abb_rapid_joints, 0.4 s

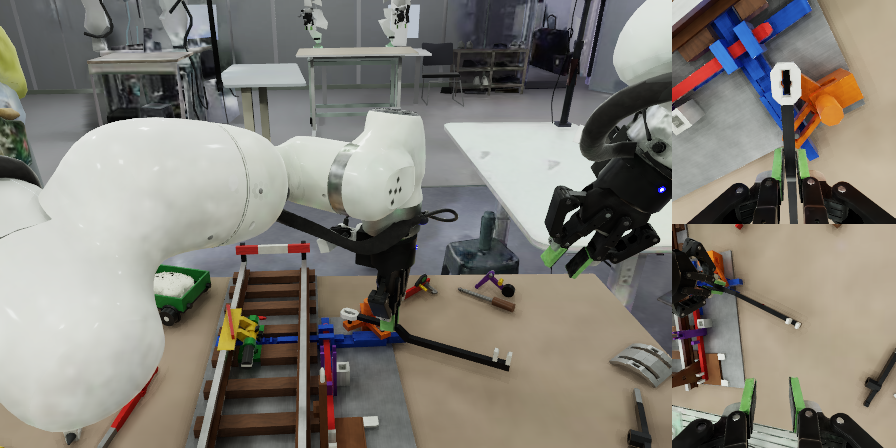R joints -24 -33 21 -139 39 114 -15, 441 -316 240, 22 39 -90, -1 -92 -40, 28. L joints -55 48 22 -60 -17 106 -98, 565 -113 58, -1 0 -100, 91 -42 -1, 10. Camera -108 -34 557, 90 1 -43, 1 -100 -1
T_ROB_R: MoveAbsJ [-24.3,-33.0,20.7,-138.9,38.6,113.9,-14.9], vmax, fine, tool0;
T_ROB_R: g_MoveTo 28.0;
T_ROB_L: MoveAbsJ [-54.7,47.8,21.8,-59.5,-17.4,105.6,-97.7], vmax, fine, tool0;
T_ROB_L: g_MoveTo 10.2;

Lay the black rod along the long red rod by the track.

T_ROB_R: g_MoveTo 27.3;
T_ROB_L: MoveAbsJ [-54.8,48.0,21.6,-60.6,-17.4,107.1,-97.5], vmax, fine, tool0;
T_ROB_L: g_MoveTo 0.1;
